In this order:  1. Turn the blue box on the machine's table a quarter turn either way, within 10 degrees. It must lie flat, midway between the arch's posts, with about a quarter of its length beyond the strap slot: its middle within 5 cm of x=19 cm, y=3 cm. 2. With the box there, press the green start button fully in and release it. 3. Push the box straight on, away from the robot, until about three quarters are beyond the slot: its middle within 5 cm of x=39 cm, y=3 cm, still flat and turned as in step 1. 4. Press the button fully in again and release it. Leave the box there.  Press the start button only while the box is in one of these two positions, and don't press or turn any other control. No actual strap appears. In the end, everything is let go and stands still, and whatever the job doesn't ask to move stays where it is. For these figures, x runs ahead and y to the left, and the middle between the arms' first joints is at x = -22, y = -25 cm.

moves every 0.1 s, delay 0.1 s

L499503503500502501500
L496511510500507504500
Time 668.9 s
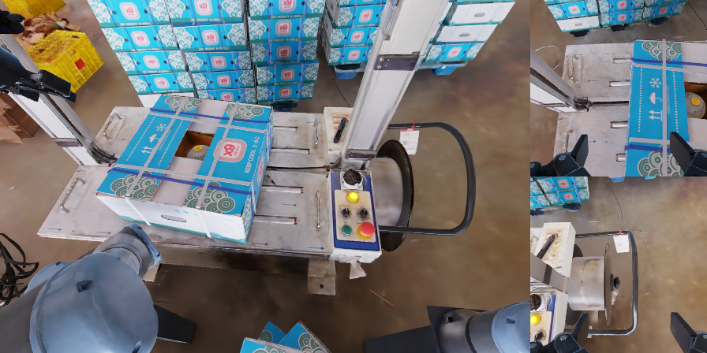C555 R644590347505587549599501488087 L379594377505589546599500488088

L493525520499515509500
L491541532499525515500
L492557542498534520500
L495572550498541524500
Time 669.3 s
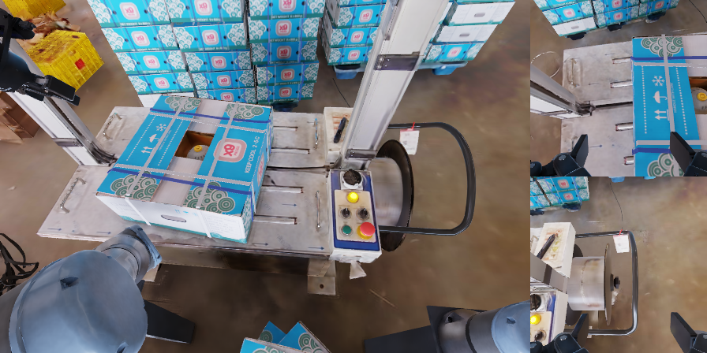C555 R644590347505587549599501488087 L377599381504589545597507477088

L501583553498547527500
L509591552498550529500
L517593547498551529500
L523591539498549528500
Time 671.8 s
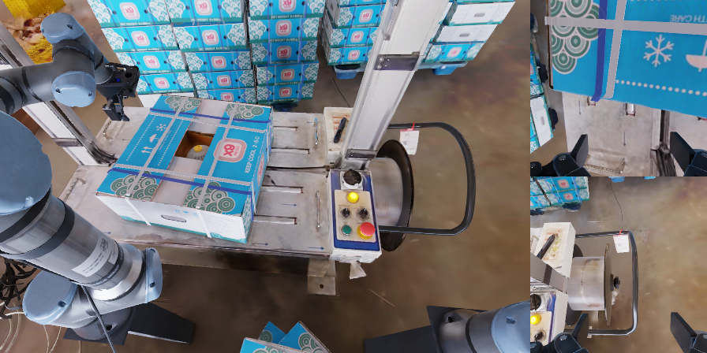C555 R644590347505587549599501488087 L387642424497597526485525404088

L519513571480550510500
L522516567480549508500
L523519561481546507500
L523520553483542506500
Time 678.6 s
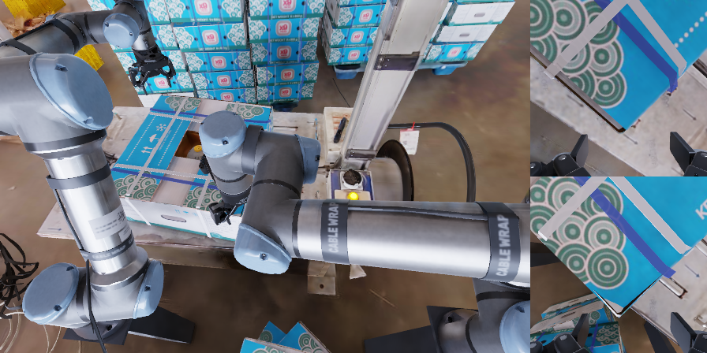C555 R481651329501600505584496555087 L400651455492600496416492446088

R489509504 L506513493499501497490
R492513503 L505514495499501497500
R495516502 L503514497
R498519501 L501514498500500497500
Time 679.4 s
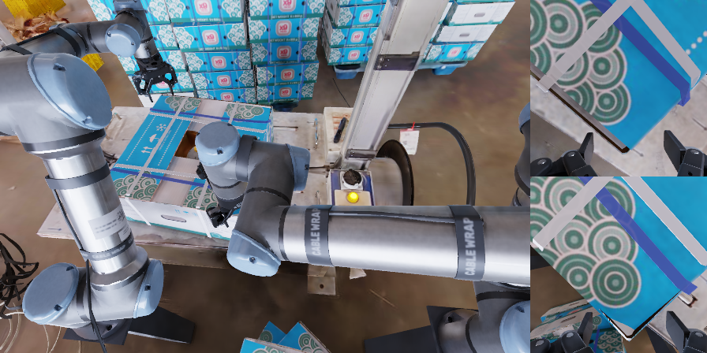C555 R478659330501600505584496555080 L401657453497600495416495447078

R501519501 L499513499
R502513502 L498509498
R503507503 L498505497
R504503504 L497503496
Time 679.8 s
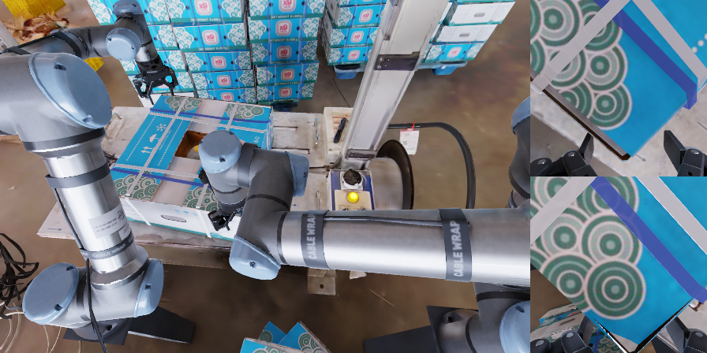C555 R478663330501600505584496554080 L401659453499600495415496447078

R505501504 L497502496
R505499504 L496501497
R506499503 L495499498
R506497503500499500500 L495500498500499500500
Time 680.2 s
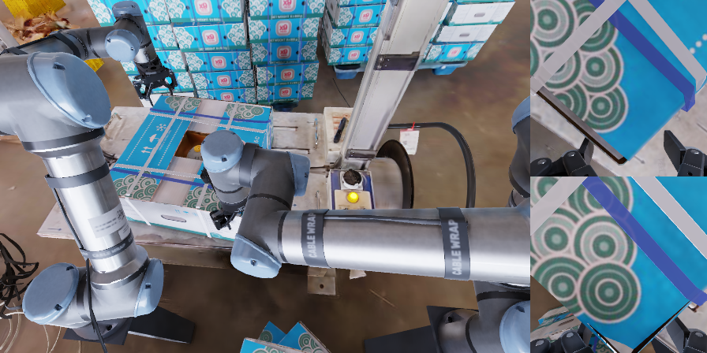C555 R479664331501600505584496554080 L401660452499600494415496447078

R506497502 L494499497
R507497502 L493499497
R507497502500498500500 L493499497500498501500
R508496503 L492500496
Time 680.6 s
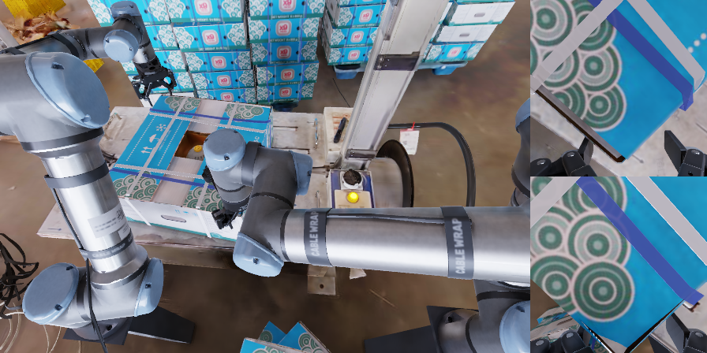C555 R480664331501600505583496555080 L400660452499600495416497446078

R508496504 L492500496
R509496504500498500500 L491500496500498501500
R510496505 L490500496499497500500
R511496505 L490500495
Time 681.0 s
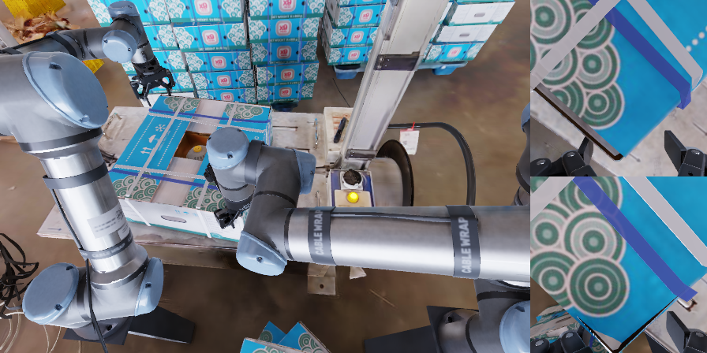C555 R481663331501600505583496556081 L399660451499600495416497445078

R512496506500498500500 L489500495
R512495506 L489500495499497500500
R512495507501498500500 L489500494
R512495507501498500500 L489500494500497500500
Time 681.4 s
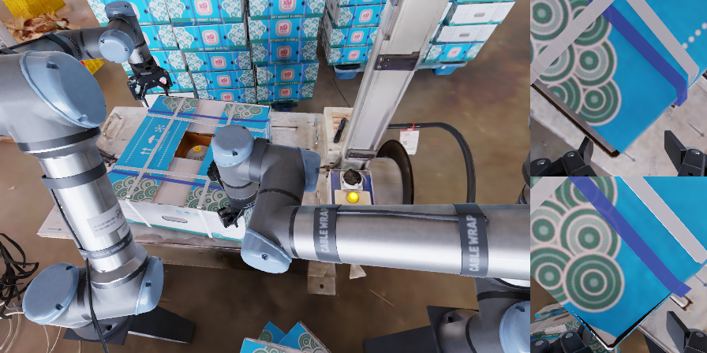C555 R483662332501600505581497558081 L397659451499600495418497444078

R512495507 L489500494
R500500500500500500500 L500500500500500500500
L500500500
L506501503
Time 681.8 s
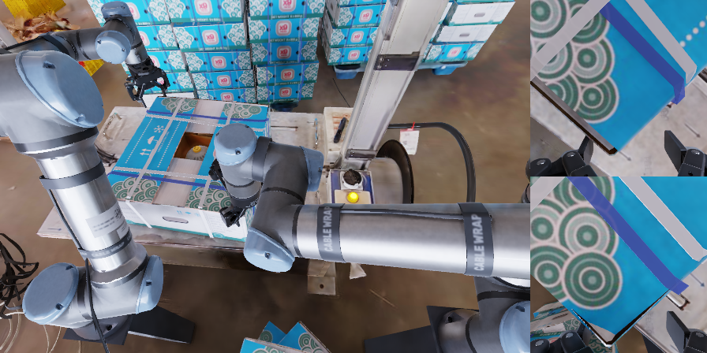C555 R484662332501600505581497559081 L395659450500600495418497442078

L506501503
L506501503
L504501502
L502501501
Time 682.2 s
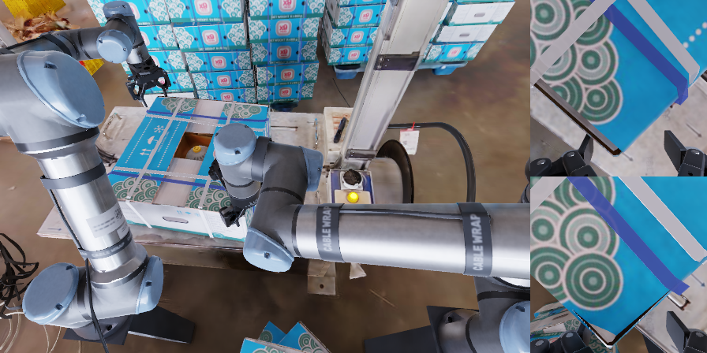C555 R484662332501600505581497558081 L396659450499600495418497443078

hold
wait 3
R499500497 L502502501500500502500
R498501493 L503503501501500504500
R492504494 L504503501501500506500
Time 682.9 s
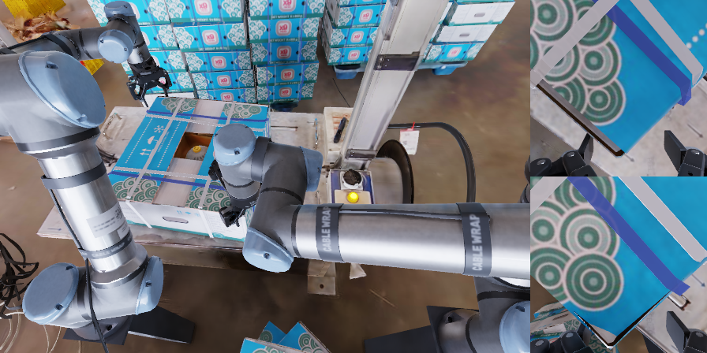C555 R484662332501600505581497558081 L396659451499600495418497443078

R488507495501501500500 L505503501501500507500
R487507498 L504503500500500506500
R490505500 L502502498500500505500
R494502502 L500501497
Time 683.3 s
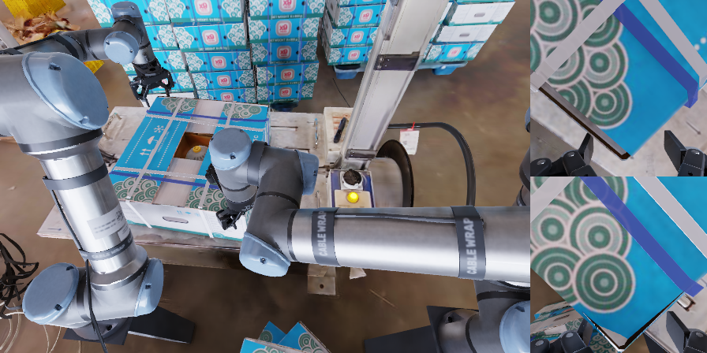C555 R482663331501600505581496558081 L398660451494600496418493443078

R498500503 L499500496
R500499504 L498499495
R502499504 L497498496
R503498504 L496497496
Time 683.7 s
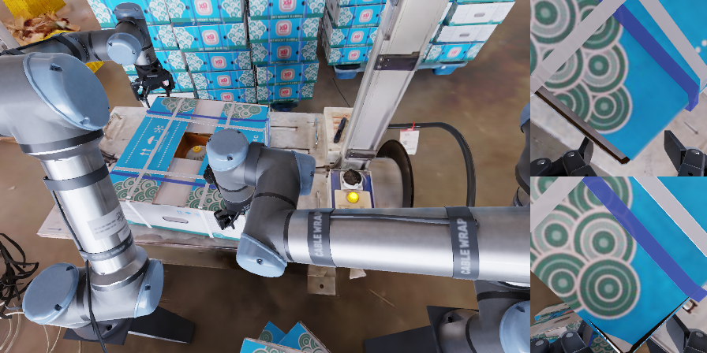C555 R481664331501600506582496558081 L398660450492600496418491443078

R504498504500499500500 L495498497
R505498503 L494498497500499500500
R506497503 L494498497
R506497502 L494498497
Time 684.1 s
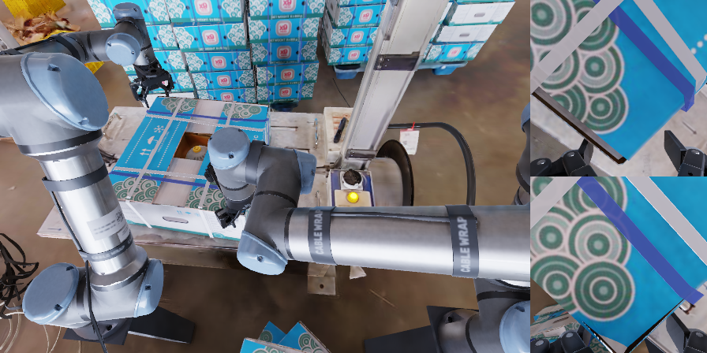C555 R482664332501600506581496558081 L397660450492600496418491443078

R507497503500498500500 L493498496500498500500
R507497503 L492498496
R508496504 L492498496
R509496504 L491498495500498500500
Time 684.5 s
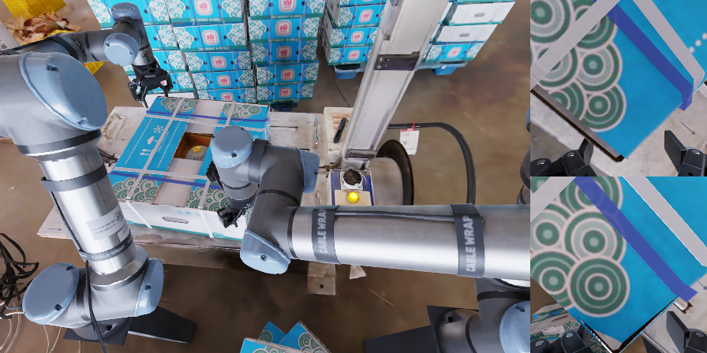C555 R483663332501600506581496559081 L396660449493600496419492442078

R509496505500498500500 L491498495
R510496506 L490498494500497500500
R510496506 L490498494
R511495507500498500500 L490498494500497500500
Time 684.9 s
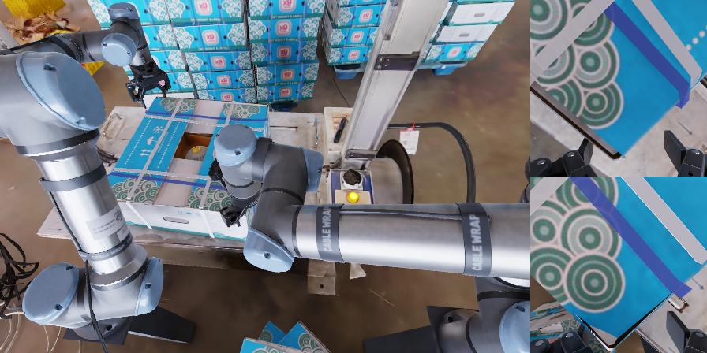C555 R485662333501600505580496560081 L394660449493600496420492441078

R511495507 L489498494500497501500
R512495507500498500500 L489498494
R512495507 L489499494499497501500
R512495507500498500500 L489499493
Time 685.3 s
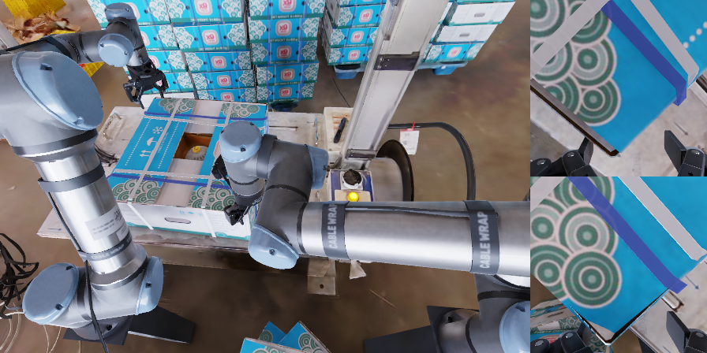C555 R487662334501600505579496562081 L392659448493600496421492439078

R511495507 L489499493499497500500
R511495508500497500500 L489499493
R511495508 L490498493500497500500
R511495508 L490498493
